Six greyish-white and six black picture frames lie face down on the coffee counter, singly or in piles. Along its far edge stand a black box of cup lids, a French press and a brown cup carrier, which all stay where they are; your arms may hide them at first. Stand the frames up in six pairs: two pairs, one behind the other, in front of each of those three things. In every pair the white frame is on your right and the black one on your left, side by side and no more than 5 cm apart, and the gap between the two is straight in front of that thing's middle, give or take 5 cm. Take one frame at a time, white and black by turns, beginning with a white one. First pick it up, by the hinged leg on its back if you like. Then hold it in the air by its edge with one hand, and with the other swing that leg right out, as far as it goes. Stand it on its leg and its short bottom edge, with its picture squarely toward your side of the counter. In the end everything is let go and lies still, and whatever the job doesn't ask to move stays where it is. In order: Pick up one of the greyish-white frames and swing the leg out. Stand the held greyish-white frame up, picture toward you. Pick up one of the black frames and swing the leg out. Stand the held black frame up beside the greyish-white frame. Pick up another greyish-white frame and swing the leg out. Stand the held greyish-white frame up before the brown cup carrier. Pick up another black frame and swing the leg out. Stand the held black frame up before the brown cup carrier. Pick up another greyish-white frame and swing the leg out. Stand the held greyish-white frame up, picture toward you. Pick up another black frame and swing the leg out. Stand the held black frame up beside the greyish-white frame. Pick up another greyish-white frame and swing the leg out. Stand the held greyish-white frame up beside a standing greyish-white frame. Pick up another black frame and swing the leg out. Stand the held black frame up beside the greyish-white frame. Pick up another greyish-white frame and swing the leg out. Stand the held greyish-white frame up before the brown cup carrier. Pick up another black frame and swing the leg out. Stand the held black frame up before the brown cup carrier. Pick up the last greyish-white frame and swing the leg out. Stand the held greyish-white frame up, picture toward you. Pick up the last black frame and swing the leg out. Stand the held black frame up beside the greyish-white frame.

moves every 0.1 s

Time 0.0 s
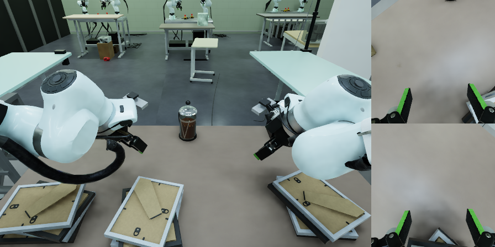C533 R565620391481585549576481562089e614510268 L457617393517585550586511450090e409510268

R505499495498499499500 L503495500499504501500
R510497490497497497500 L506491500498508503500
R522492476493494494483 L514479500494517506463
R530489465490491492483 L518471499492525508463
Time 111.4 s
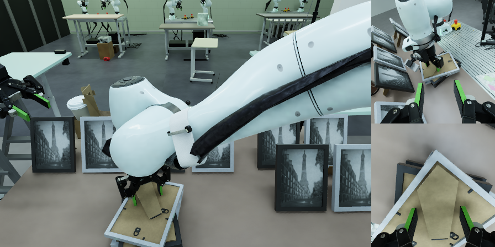C533 R474633353501600499589500545072e572528300 L411569367587537467459515410053e401513291

R500502500
hold
R500500500499500500460
R500500500499500500460
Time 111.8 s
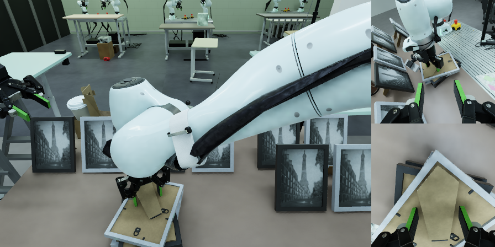C533 R474634353501600498589500545064e572528301 L411569367587537467459515410053e401513291

R500500500499500500460
R500500500500500500460
R501500499499500499460
R501497499498500499460
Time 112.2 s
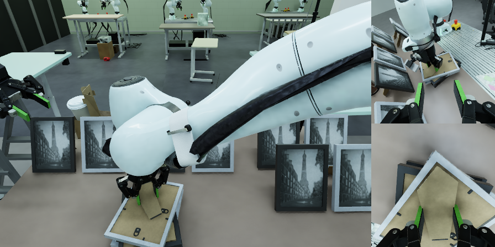C533 R474633353501600498589500545049e572528301 L411569367587537467459515410053e401513291

R502485499494500496460
R502474500491500495490
R502457502487500493490 L502500500
R504449501484500492490 L504500500
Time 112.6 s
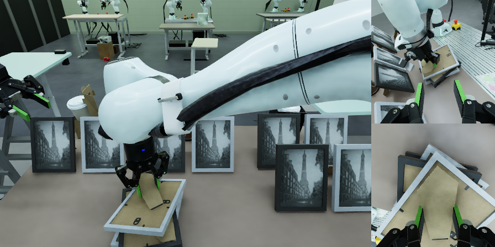C533 R476622353510598484589499545049e570532305 L412569367586537466459515410053e400513290

R504447504481505494490 L514502500502500500500
R501448510480511497490 L523503499503500499500
R497458519479521504490 L535504497505499498500
R493464524479528509490 L540504497506499497500
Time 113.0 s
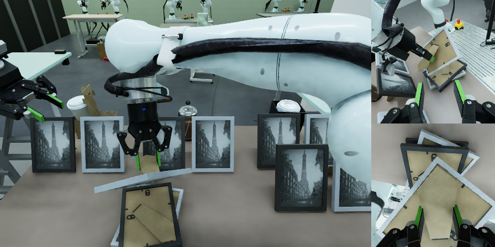C533 R476604358503589455597508523049e567542316 L422570367587537468459520411053e399512284

R490470527481533515490 L544502495508499496500
R491471525483534517490 L544500495508499495500
R490477517489527515490 L538499494508498496500
R494482511493519511490 L532499493508498496500
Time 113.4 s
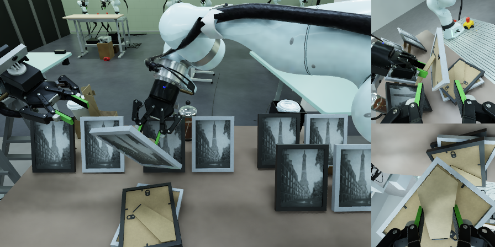C533 R473595369463575444593529477049e579537321 L439569365590535473461533414053e397511273

R494489503497509505490 L520499494506499498500
R496493501499504503490 L512501496503499498500
R499496499 L504502499
R499495500 L502501499
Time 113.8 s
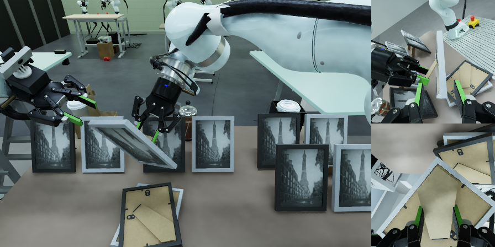C533 R472593370458572445591531471049e581535320 L443569364591534476463537415053e395511268

R500496499
R500496499
R499496499
R499495500
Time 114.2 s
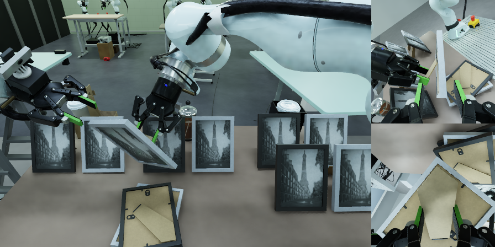C533 R472593370457572445590532471049e581535320 L443569364591534476463537415053e395511268

R500497500
hold
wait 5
L505502497
L510503495501501500500
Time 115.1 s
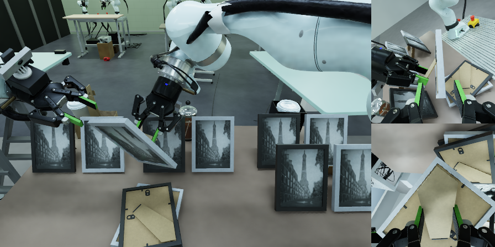C533 R472592370457572446590532471049e581534320 L444570363591534476463537415053e395512267

L520507491502501501500
L525509489503501501500
L524509489
L520507492502500499500
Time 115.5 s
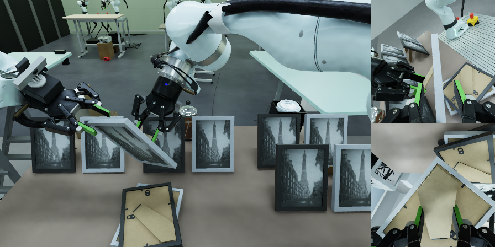C533 R472592370457572445590532471049e581534320 L453573359590536475461540417053e393512262

L511503497501500499460
L506501499500500500460
L501499501500499500460
L500499501500499500461e496501499
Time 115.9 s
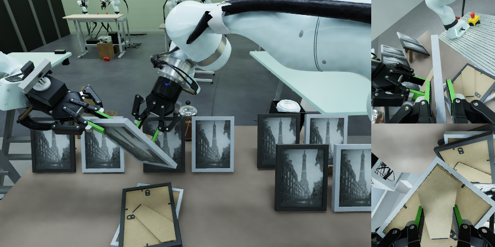C533 R472592370457572445590532471049e581534320 L455574358590536476461541417023e393512262

L501499500500500500472
L500500500500500500483
R500498501503501499490 L500500500500500500486
R501497502506503498490 L500500500499500500486
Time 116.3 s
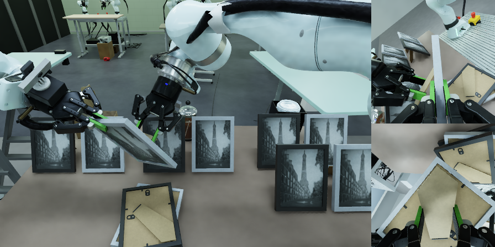C533 R472592370457573447590532471049e582533318 L455573358590536476462541417015e392512261

R503493503514506496490 L500500500499500500486
R505491504519508495490
R506488504525510493490
R506487503526510493490
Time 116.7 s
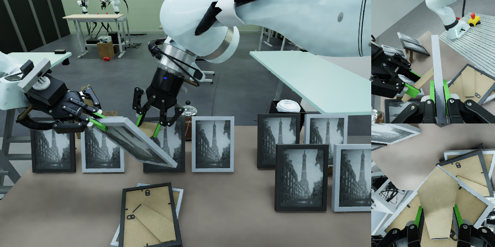C533 R474587372459588475590533471049e586523305 L455573358590536476462540417015e392512261

R505487502526510494490
R504488500524509495490 Le493502500
R503492499518507497490 Le493502499
R501494499512505498490
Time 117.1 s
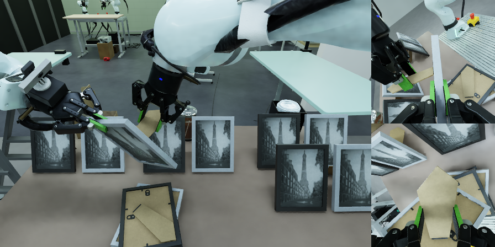C533 R476583373464593507588536470049e592516292 L455574358590536475461540417015e391513262

R499497499505502499490
R499498500
R499499499501499500523
R499499499501499500523
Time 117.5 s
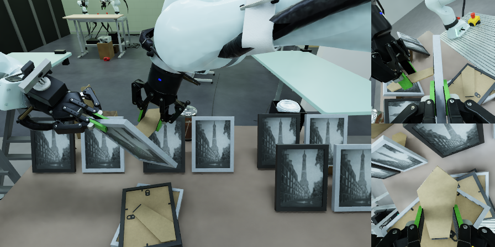C533 R476582373465593510588536471052e592515291 L455574358590536476462540417015e391513261

R501495501501499500523
R504491504500500500516 L500498498
R510488507501498499507 L497500499498500501490
R512486507501496498500 L494502501495499503490
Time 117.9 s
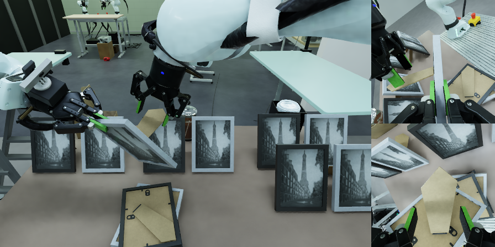C533 R478578374465593511589536473072e593515291 L455574358590536476462538415015e391513262

R508499496503489495500 L484511506486496510490
R504513488504482492500 L476518510478493515490
R497535475505474489500 L465527513472490520490
R494545468506469487500 L459531514468488523490
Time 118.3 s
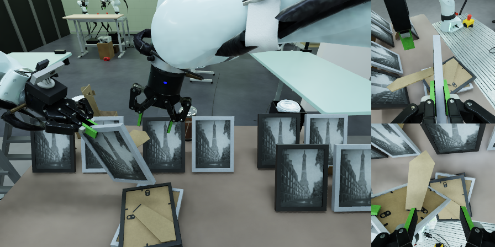C533 R480586367475596507597525504072e592515290 L444583363584548473470497405015e395511269

R495550462505466487500 L453534513469487524490
R496547462505466488500 L452532512472486523490
R500546463503466489500 L458530508479488518490
R500548462501466489500 L464528506484491513490
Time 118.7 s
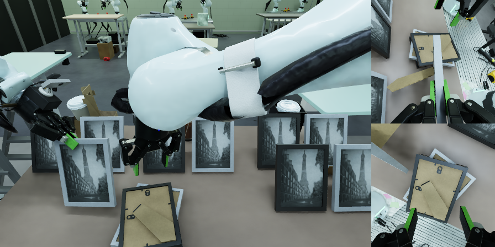C533 R478605349489599503585508553072e588517291 L426597367574560468496457410015e401511282

R499544466500470490500 L478522505490495508490
R499539472500474492500 L489517506495499504490
R499525482500482495500 L497507503
R500517488499490497500 L498504501
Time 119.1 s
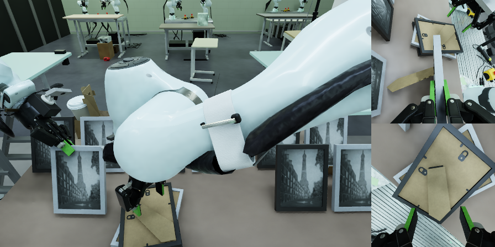C533 R478619338499600500564501577072e583519292 L421603369571562466501451413015e403512288

R500506498500496499500
R500503500
hold
hold
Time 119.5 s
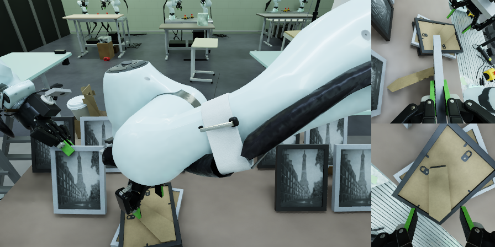C533 R478620338499600500562501579072e583519292 L421603369571561466501451413015e403512289

hold
hold
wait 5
L501501499
L501503499500499501490
